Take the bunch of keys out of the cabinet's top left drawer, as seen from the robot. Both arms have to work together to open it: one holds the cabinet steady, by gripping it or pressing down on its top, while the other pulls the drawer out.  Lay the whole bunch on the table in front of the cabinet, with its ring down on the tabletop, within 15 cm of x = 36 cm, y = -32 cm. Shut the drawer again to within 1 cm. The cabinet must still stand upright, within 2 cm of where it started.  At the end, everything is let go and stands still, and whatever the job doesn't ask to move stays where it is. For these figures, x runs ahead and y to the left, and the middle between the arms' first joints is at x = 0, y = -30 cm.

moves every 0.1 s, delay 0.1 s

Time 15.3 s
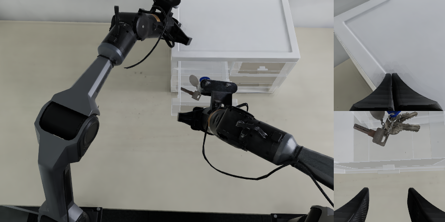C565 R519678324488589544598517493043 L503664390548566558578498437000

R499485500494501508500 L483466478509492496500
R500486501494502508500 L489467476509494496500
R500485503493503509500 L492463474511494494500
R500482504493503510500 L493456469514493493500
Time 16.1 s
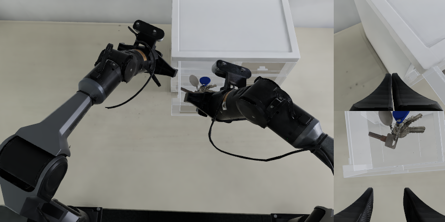C565 R518667326471590533592536484028 L489670365536572560586500449000

R499499519495508503500 L504463480511498492500
R499503521496508502500 L505465480510498492500
R500505526495510501500 L506468477510498492500
R500506531495512502500 L507471471509498492500
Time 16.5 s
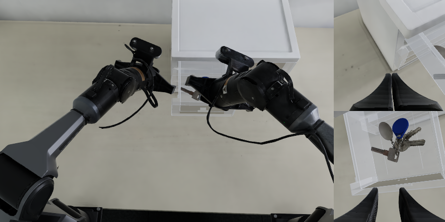C565 R518665332470590532589538476022 L488672355533573559588499452000

R501506524496510501500 L508469480509499492500
R500505519497509501500 L508471481508498492500
R500504517497508501500 L507474477507498493500
R500504518497508501500 L506479470505497494500
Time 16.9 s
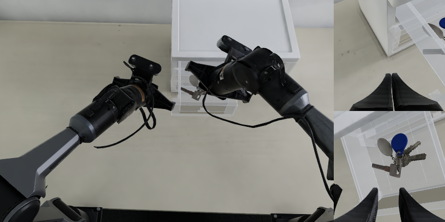C565 R518666341472590532585539465022 L487676343530576558589499454000

R501505514498506500500 L507476479506497493500
R501505509498504500500 L505476481507496493500
R501504504 L503475482508496493500
R501503503 L502476481508496493500
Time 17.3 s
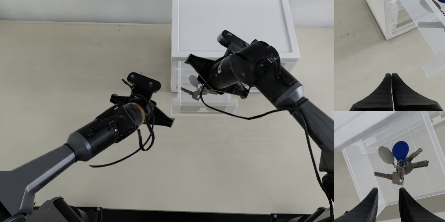C565 R518667344473591532584539461022 L485679333525578557591502459000

R501503503 L503476485508496493500
R500503503 L506475489508497492500
R500503502 L509473495508499491500
L509472497508499490500
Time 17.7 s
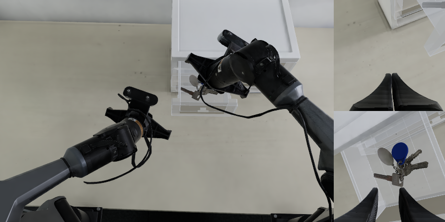C565 R519667345474591532583538460022 L481681326519578559593506464000

L509472498509499490500
L508473497509499490500
L508473497509499490500
L508473497508499490500
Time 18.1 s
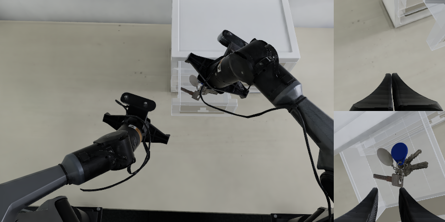C565 R519667345474591532583538459022 L480681324516577562594507467000

L508473497508499490500
L509474498507500490500
L511474501507501490500
L512474503506502489500
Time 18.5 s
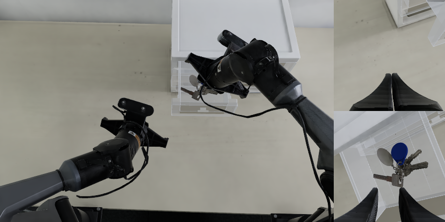C565 R519667345474591532583538459022 L479681322515575565595508469000

L514474503505502489500
L514474503505502489500
L514474503505502490500
L512478503504502491500
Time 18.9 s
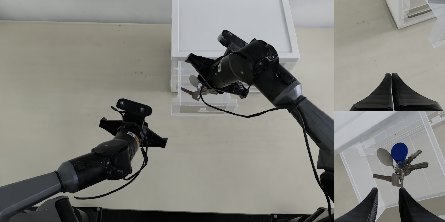C565 R519667345474591532583538459022 L479679322516573566595507470000

L510484502503502493500
L507491501502502496500
L504497500
L502499500
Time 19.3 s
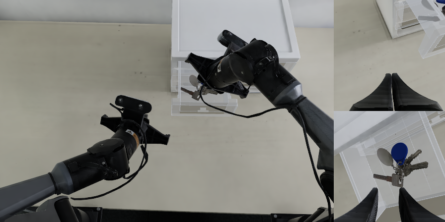C565 R519667345474591532583538459022 L481675323521570568595502468000

hold
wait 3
R501508502498497499500
R501517503495495499500
R501525504493492498500
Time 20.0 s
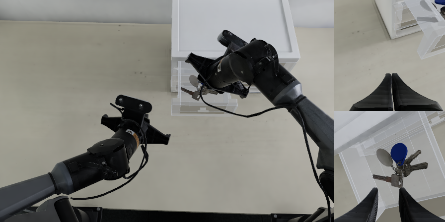C565 R519669346474592530583537459022 L481675323522570568595501468000

R500528504493491497500
R500522502495492498500
R500517501496493498500
R500514501496494499500
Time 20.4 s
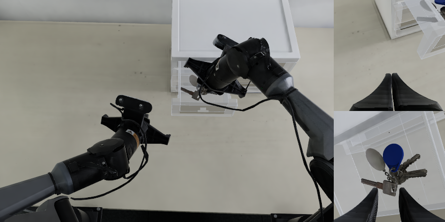C565 R519677347474594521587533463022 L481675323522570568595501468000

R500510500497495499500
R500509500497495499500
R500508499498496499500
R500508500498496499500
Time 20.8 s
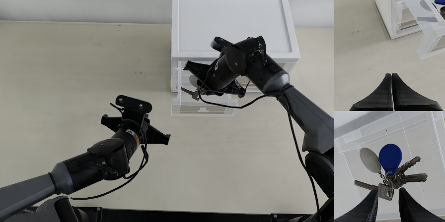C565 R519681347474595516589531465022 L481675323522570568595501468000

R500509499498496499500
R500510499497496499500
R500509499497496499500
R500507499498496499500
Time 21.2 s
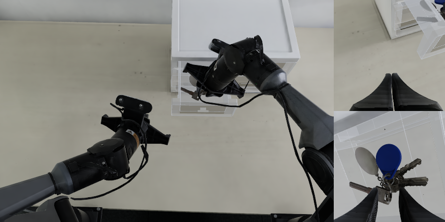C565 R519684346474596513590529467022 L481675323522570568595501468000

R500503499
hold
hold
hold
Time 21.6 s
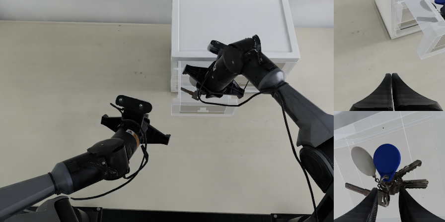C565 R519685346474596511591528468022 L481675323522570568595501468000

R500500500500499500477
R500500500500500500477
R500500500500500500491
R502504499
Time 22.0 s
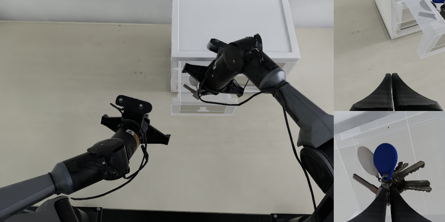C565 R518683347473596512591529470003 L481675323522570568595501468000

R503507498
R503506498
R503506499
R503495497501503500498
R503485496504505501498
